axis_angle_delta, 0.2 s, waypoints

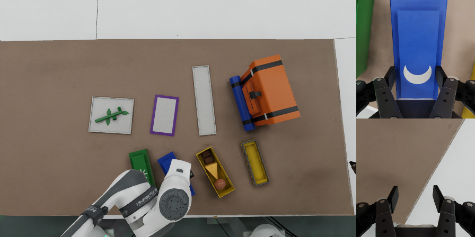R 381 -654 160, 6 -12 -99, 45 -88 13, 58. L 306 7 62, -1 1 -100, 49 -87 -1, 64. Camera 450 -11 870, 12 1 -99, -1 -100 -1

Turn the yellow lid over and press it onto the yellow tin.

right position: 0.0 5.1 -1.0; rotation: 0.60 0.07 -0.80 1.6; gripper: 8.8
left position: 0.2 -0.2 0.4; rotation: -0.21 -0.82 -0.53 1.0
